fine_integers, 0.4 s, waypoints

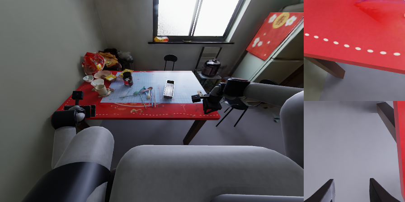R 413 -268 191, 0 0 -100, 98 -18 0, 26. L 410 468 200, 70 33 -63, 25 -94 -22, 89. Base. Camera 61 59 627, 71 1 -71, 1 -100 0
41340,-26847,19133,-24141,-20076,-24,2620,41018,46760,19993,-25854,-1983,-11507,8929,0,0,0

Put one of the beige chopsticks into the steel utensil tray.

41400,-26782,19156,-24029,-20083,77,2602,41041,46774,20006,-25916,-2047,-11378,8927,1970,459,192
